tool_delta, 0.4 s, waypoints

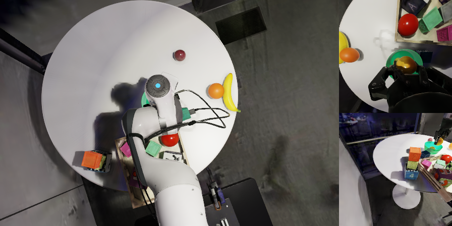R -34 1043 161, 0 100 -1, -94 0 -35, 59. Camera 1160, 0 99 13, 100 0 0

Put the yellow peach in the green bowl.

R495501552500498500460
